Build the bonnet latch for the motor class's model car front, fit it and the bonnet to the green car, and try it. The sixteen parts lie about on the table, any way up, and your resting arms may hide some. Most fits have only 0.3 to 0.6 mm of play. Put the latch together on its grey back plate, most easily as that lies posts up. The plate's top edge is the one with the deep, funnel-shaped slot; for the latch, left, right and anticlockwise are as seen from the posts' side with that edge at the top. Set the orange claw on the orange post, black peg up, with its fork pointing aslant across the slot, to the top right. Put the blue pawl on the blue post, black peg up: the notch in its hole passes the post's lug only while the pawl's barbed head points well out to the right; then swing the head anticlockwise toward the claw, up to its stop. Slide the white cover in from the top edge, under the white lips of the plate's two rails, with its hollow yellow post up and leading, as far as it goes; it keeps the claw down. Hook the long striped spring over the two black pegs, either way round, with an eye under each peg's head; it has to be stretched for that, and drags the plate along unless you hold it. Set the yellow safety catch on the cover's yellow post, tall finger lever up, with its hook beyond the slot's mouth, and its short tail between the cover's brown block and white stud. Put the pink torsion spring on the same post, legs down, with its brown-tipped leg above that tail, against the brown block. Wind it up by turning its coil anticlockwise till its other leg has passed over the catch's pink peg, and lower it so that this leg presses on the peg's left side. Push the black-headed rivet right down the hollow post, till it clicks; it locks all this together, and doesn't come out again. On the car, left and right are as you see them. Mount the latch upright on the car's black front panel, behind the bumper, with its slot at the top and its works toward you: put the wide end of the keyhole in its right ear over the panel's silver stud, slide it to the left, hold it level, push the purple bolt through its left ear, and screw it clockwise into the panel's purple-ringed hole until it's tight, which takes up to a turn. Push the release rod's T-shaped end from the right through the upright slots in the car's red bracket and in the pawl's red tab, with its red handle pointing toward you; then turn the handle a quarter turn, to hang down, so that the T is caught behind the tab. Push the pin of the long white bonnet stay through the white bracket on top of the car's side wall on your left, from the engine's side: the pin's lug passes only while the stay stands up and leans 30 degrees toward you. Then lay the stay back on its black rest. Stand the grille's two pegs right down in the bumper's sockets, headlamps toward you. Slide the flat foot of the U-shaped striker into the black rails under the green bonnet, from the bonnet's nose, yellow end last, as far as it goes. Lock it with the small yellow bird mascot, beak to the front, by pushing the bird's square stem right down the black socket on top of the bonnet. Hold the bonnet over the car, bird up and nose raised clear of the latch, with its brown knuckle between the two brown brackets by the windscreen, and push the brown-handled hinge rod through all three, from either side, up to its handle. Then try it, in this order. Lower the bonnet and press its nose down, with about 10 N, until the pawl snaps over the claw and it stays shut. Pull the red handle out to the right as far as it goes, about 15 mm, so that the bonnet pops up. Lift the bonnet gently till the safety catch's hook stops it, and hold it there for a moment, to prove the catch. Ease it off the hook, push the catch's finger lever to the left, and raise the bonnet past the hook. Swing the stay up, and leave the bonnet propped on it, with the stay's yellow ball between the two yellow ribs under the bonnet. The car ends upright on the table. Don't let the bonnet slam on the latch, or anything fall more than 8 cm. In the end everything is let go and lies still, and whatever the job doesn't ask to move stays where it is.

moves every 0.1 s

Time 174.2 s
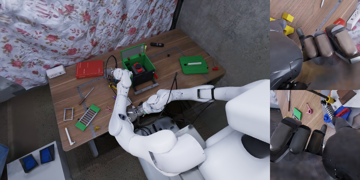C559 R482728336466568565589501545019e608679349 L449728402465587466430499571027e481666294

L496513493
L497510495
L498507496
L498507496
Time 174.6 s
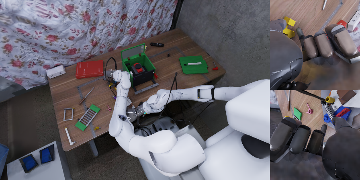C559 R482728336466568565589501545019e608679349 L448731401465587465430500571027e481667293

L497508496
L496509495
L497508495
L498505496
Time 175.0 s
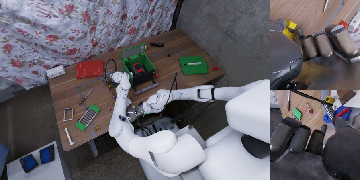C559 R482728336466568565589501545019e608679349 L447734400465587465430500571027e481667292

L499503497
L499502498501500500472
L500502498501500500472
L501502498500500500490
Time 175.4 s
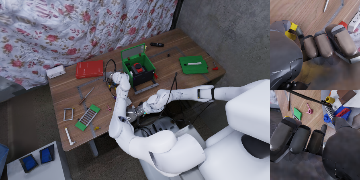C559 R482728336466568565589501545019e608679349 L446734400464587466430499571012e481668292

L501502499499500500490
L500501499499500500490
L500501499
L501502499
L501502499
L501501499
L501501499
L501501499
L502502499
L502501499
L501501499
L501501499
L501501499
L501502499
L501502499
R508493500492499500493 L502487499
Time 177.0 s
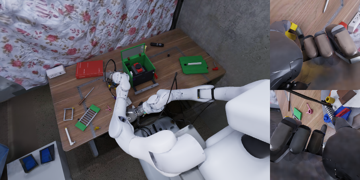C559 R482727335465569563589503546018e608679350 L447734399464587465429499571012e480668291

R517486501484498500493 L503473499500502500490
R521490508483499500491 L507469497501510500490
R521498509483499500494 L510471492502516500490
R522508506483498499500 L513481487501518500490
